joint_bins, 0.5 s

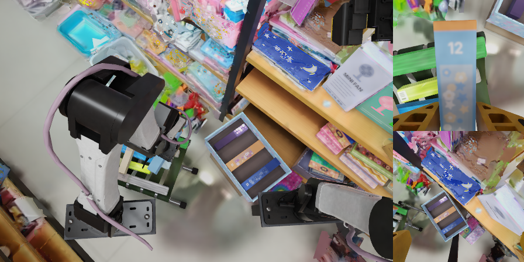R joints -13 77 97 -84 -5 -11, 273 -279 308, 45 -2 -89, -2 -100 1, 94. L joints -30 123 25 22 2 3, 210 106 -140, 19 -13 -97, -55 -83 1, 28. Camera -2 27 704, 28 -2 -96, -6 -100 0

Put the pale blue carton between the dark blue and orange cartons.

128 128 128 128 128 128 255 78 138 154 115 119 98 62
